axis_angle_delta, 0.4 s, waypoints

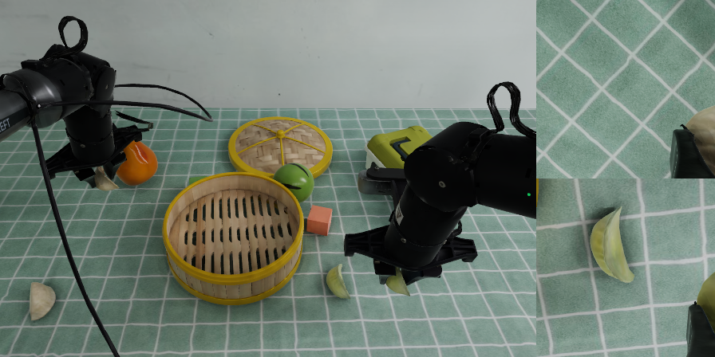R 298 -146 83, 15 -4 -99, -9 -100 3, 23. L 488 292 87, 26 24 -94, 66 -75 -1, 24. Camera 14 27 513, 74 -2 -68, -2 -100 1

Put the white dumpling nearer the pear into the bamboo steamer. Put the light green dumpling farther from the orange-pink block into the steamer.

right position: 0.0 0.4 0.9; rotation: 0.86 -0.45 0.24 1.2; gripper: 1.8
left position: -0.1 -0.4 0.8; rotation: -0.55 -0.50 -0.67 0.9; gripper: 1.8
